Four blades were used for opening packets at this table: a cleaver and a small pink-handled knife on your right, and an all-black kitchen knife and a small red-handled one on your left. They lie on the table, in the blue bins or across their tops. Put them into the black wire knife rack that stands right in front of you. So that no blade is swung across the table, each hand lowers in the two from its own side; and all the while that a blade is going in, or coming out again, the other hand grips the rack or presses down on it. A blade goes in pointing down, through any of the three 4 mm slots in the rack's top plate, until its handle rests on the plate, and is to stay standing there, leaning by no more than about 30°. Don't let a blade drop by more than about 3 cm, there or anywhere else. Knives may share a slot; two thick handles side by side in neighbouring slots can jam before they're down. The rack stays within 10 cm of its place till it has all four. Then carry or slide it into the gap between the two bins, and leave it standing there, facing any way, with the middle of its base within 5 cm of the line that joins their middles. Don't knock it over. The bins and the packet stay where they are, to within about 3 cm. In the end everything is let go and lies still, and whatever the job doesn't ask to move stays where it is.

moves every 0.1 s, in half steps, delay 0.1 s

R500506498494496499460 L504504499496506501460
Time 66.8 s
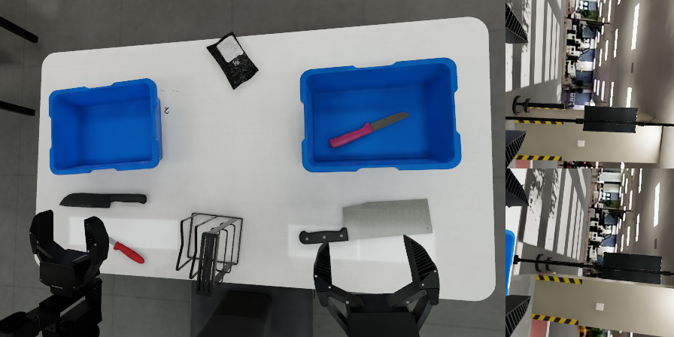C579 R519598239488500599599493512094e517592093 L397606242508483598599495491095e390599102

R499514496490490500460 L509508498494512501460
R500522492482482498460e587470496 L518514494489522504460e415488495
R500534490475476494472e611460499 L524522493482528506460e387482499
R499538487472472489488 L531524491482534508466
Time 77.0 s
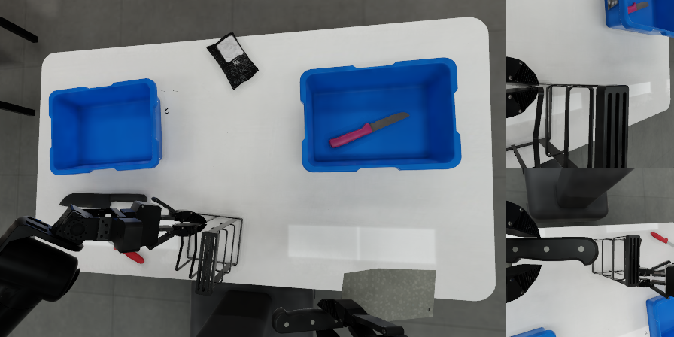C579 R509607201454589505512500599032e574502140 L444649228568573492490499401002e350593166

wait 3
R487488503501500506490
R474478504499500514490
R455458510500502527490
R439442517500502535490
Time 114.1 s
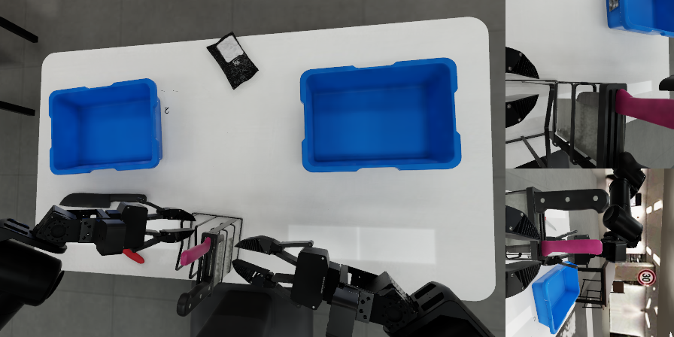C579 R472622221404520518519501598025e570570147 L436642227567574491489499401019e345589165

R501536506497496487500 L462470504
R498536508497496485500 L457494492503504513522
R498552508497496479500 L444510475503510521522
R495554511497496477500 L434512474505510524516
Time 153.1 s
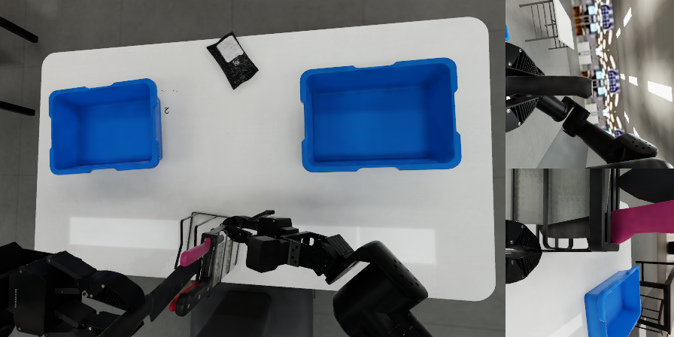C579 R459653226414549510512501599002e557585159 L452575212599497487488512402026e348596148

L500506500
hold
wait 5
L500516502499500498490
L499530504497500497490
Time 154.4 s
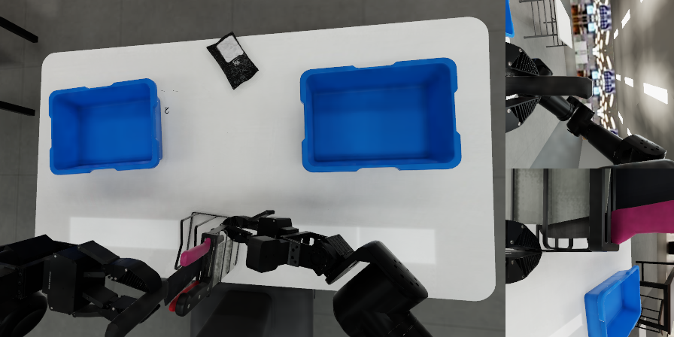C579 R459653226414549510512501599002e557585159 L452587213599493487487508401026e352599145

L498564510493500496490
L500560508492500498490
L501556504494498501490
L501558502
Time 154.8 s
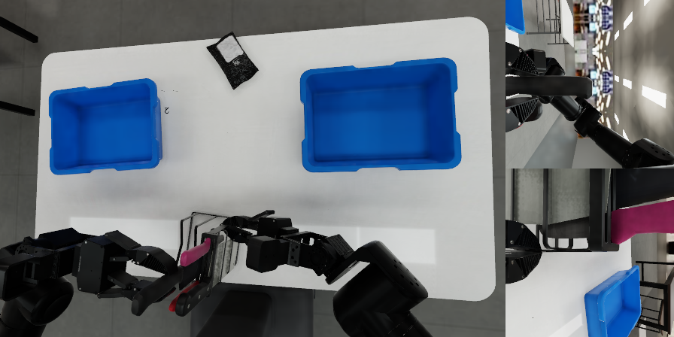C579 R459653226414549510512501599002e557585159 L452598214599491487487503401026e356602144

L501558502496500501490
L501534502
L501524502
L501526502
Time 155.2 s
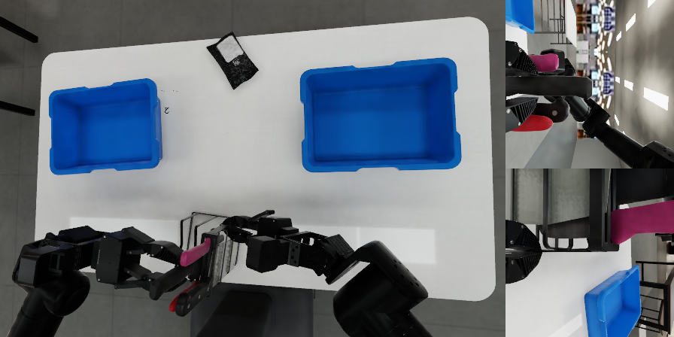C579 R459653226414549510512501599002e557585159 L452608214599491487488502401026e360603144

L503528503
L501522502
L502516500
L502514500
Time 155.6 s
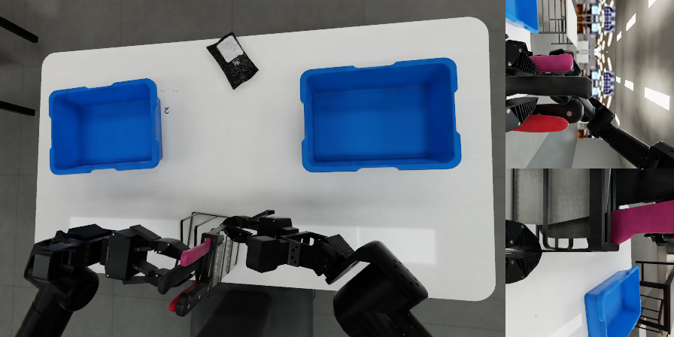C579 R459653226414549510512501599002e557585159 L452613214599491488488501401026e362604144

L502514500
L501514502
L501514502
L500508502
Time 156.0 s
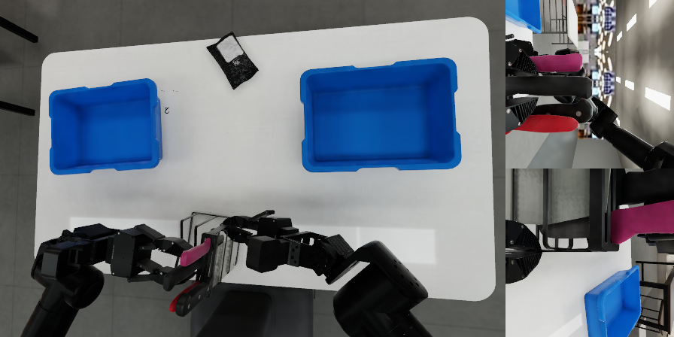C579 R459653226414549510512501599002e557585159 L453615214599491488488501401026e363605145

hold
hold
hold
L500500500500500502514
L500500500500500502510
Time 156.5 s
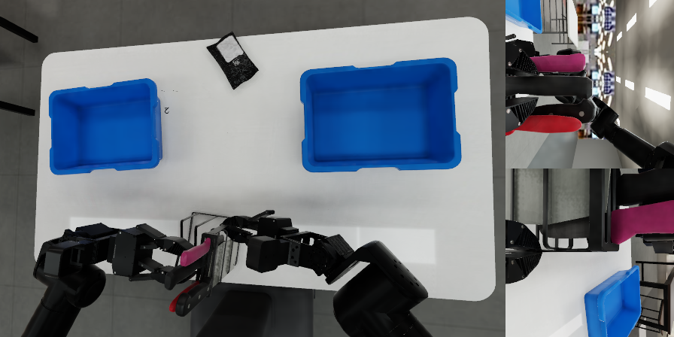C579 R459653226414549510512501599002e557585159 L453616214599491488488501401027e364605145

L500500500500500500508
hold
hold
hold
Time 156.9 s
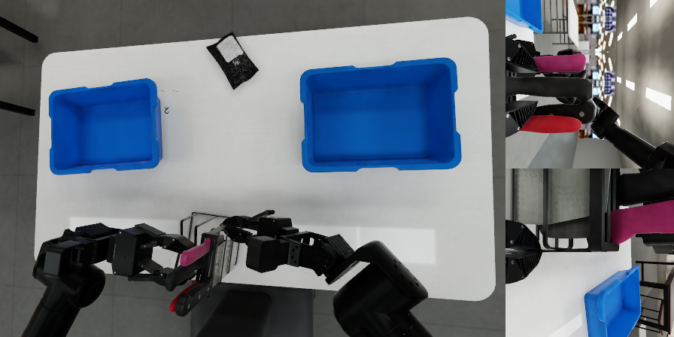C579 R459653226414549510512501599002e557585159 L453616214599491488488501401035e363605145

hold
L483500502
L464502504
L440508511
L429510512
L427508512
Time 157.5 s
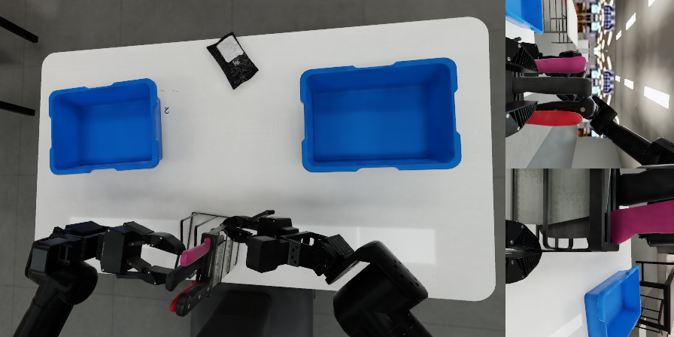C579 R459653226414549510512501599002e557585159 L445616215599491487487501401035e361604145

R500496500 L427502512
R501494502 L425498511
R501492502 L425498511
R502482511500502500499 L427496512
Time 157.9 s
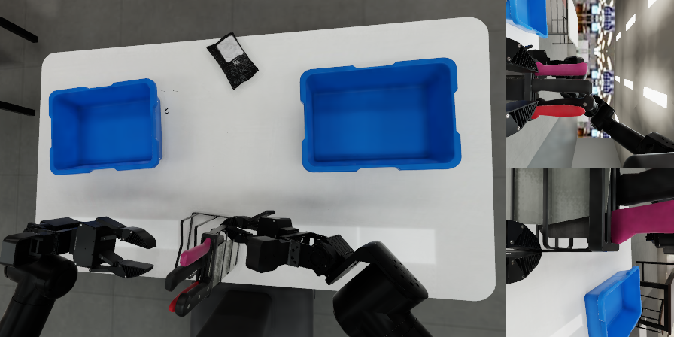C579 R459652226414550509512501599002e557585159 L430616217599491487487501401035e355601145

R504474519 L427494512
R502474519501502502499 L449494509
R507482532501506502499 L468498507e473482508
R510488547502508500499 L474498504e473482510
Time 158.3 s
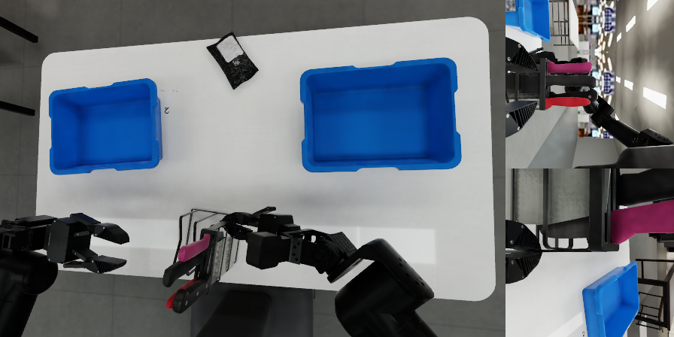C579 R460649229414549511513502599002e558584160 L418615219599491487488501401035e351598146

R515492569502512500499 L481502502
R515492577501512502499 L494502501
R512496554500508500499
R512494554502510500499
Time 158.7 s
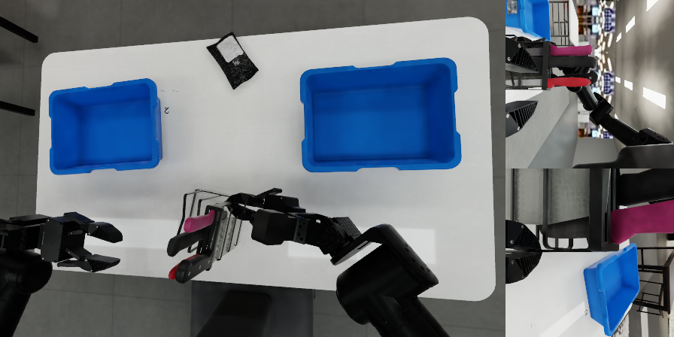C579 R462649241415550517520501598002e555585163 L416615219599491488488501401035e348596147

R512494564501510502499 Le487490505
R512494556501508502499 Le484488507
R513492558502510500499
R513494567500512500499
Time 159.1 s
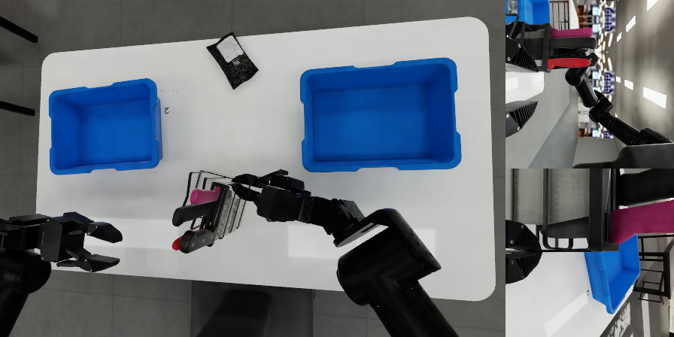C579 R465649251416550522526501597002e552586167 L416615219599491487487501401035e347595148

R512492556500510500499
R513490558501510502499
R513494567501510502499e467510525
R512492556502508500499 Le487490505
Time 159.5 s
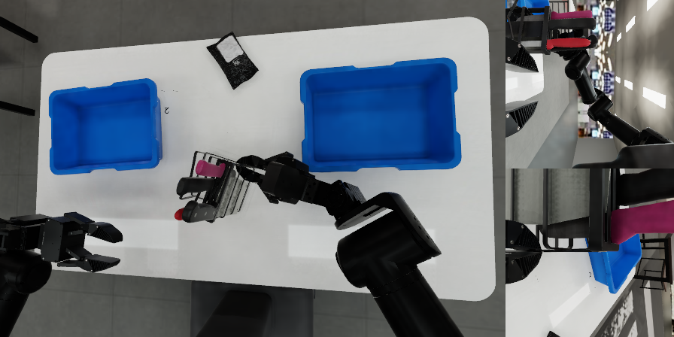C579 R468649263418550528533502594002e547587172 L416615219599491487487501401035e346595148

R513490558502510500499 Le486488507
R517496568500512500499
R514494557502510500499
R514492555502508500499
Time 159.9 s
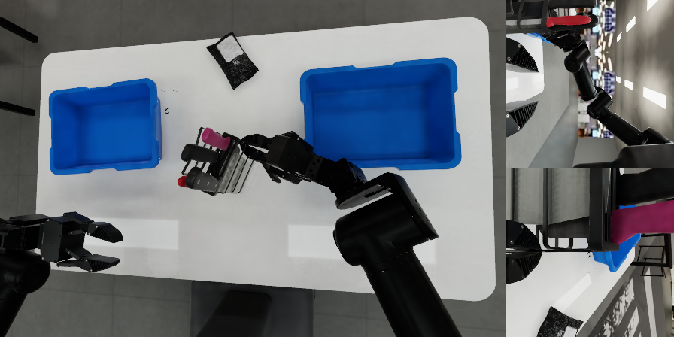C579 R470649274420550534540502592002e542588177 L416615219599491487487501401035e345594149

R514496557502508500499
R511492558502510500499
R508490537502506500499
R506500528
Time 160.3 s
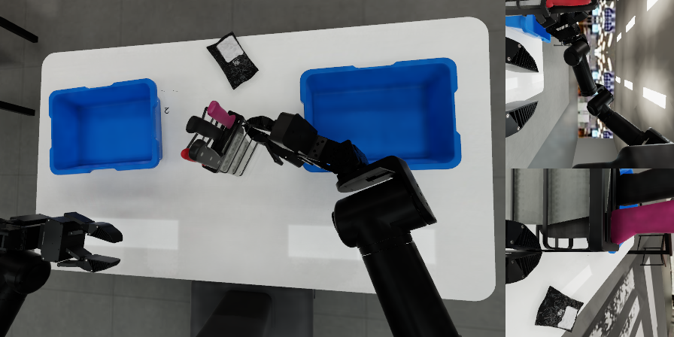C579 R472649282422550537544502590002e537587182 L416615219599491487487501401035e345594149

R506506526502504500499 Le488490506
R504506526 Le488490506
R505504522
R503500521502504500499
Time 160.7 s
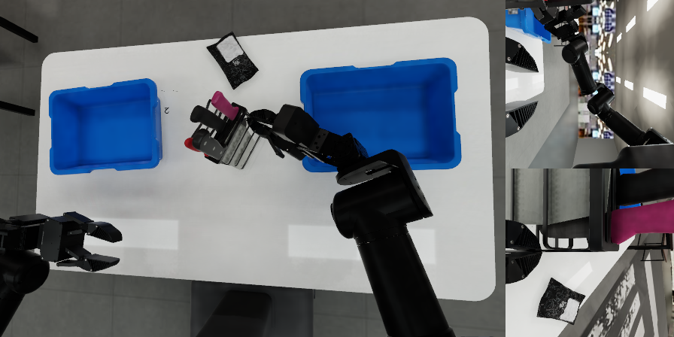C579 R473651286422550539545501589002e534587185 L415615219599491488488501401035e344593150

R502500517
R501502515
R503504515
R503504515
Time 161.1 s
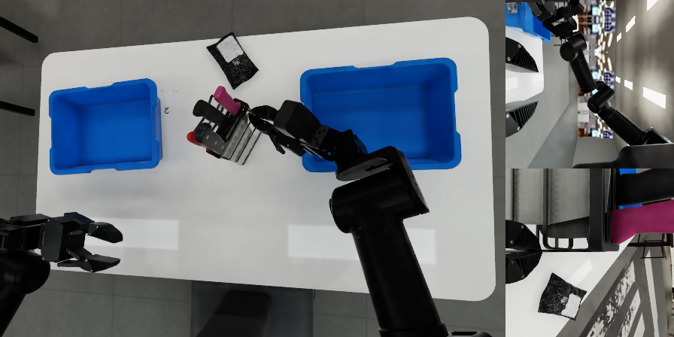C579 R474653289423549540547501588002e530586187 L416615219599491487487501401035e344593150

R502502509
R503502505
R503502503
R504502501
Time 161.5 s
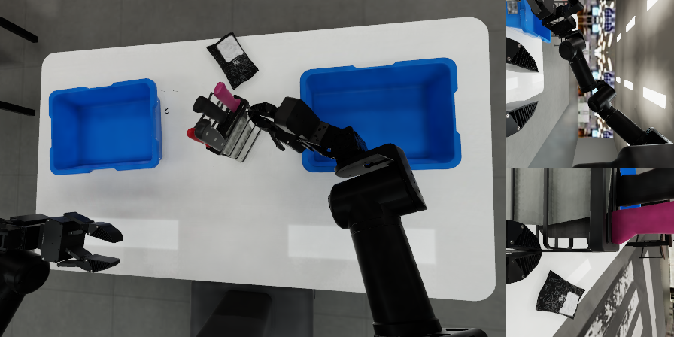C579 R473653290423549540547501588002e528586189 L416615219599491487487501401035e344593150

hold
hold
R502502500498502500518
R502502500498502500518
R502502499500502500515
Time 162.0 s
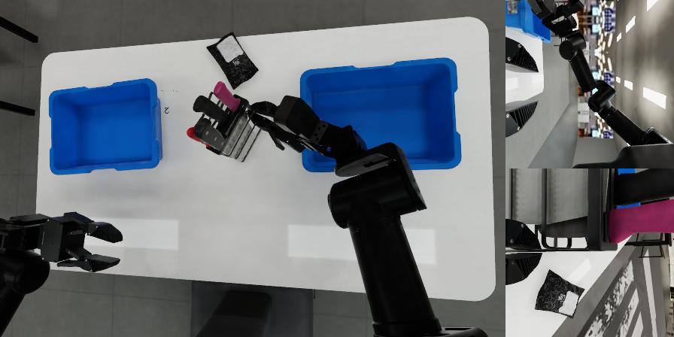C579 R473652290423548541547501588013e528586189 L416615219599491487487501401035e343593150

R505508497498500500506
R503506497
hold
hold
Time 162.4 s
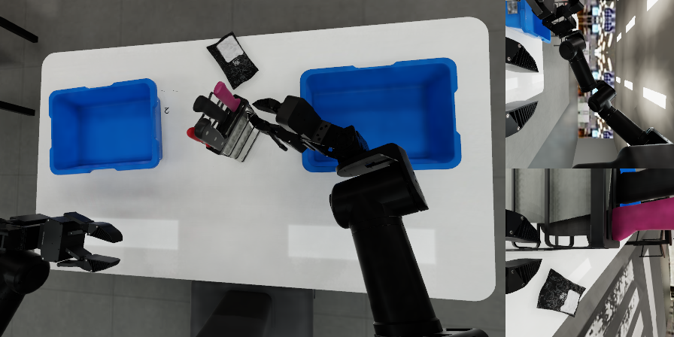C579 R474653290423549541547501588019e529586189 L416615219599491487487501401035e343593150

hold
R510494494
R519488488
R542478479
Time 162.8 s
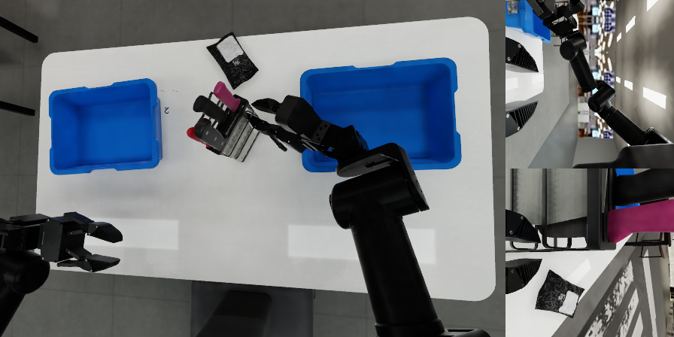C579 R475651289423549540547501588019e532585187 L416615219599491487487501401035e343593150

R556468472
R549470476
R549460472
R557444468
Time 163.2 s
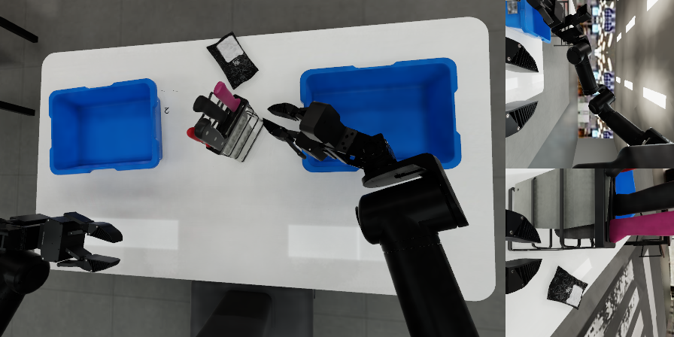C579 R484645284422549540547502588019e543584180 L416615219599491487487501401035e343593150

R557444474
R535454481
R513478489
R507494496
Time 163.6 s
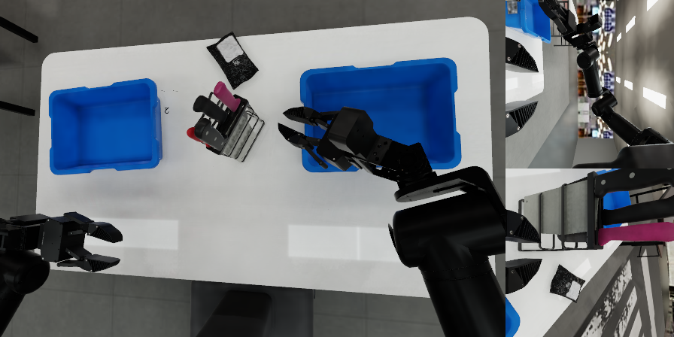C579 R493636280423549541547501588019e552581174 L416615219599491487487501401035e343593150

hold
hold
hold
hold
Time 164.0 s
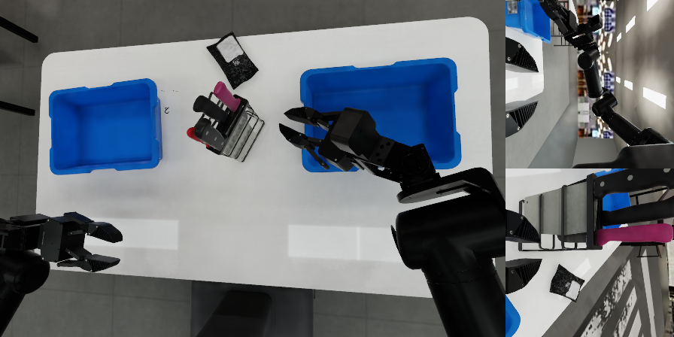C579 R493636280423549541547501588019e553581174 L416615219599491487487501401035e343593150

hold
hold
hold
hold
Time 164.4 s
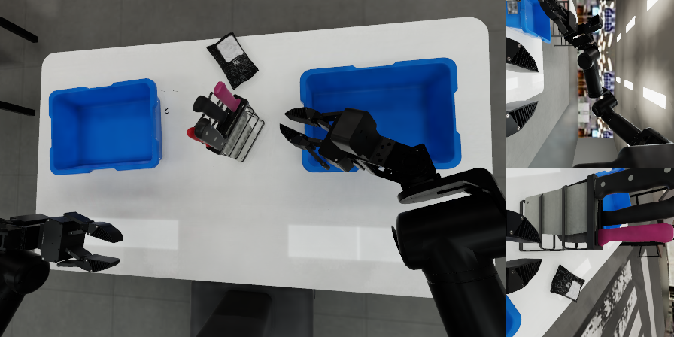C579 R493636280423549541547501588019e553581174 L416615219599491487487501401035e343593150

hold
hold
hold
hold
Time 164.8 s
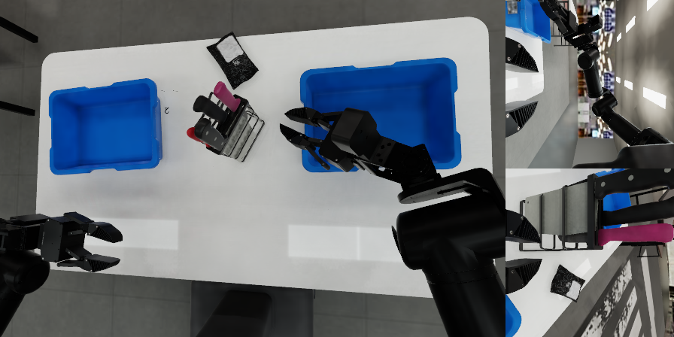C579 R493636280423549541547501588019e553581174 L416615219599491487487501401035e343593150

hold
hold
hold
hold
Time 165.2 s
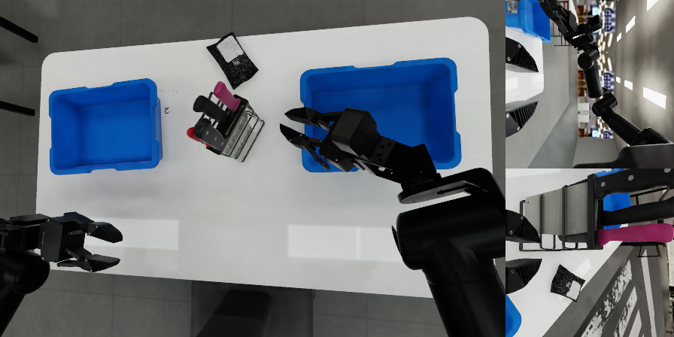C579 R493636280423549541547501588019e553581174 L416615219599491487487501401035e343593150

done
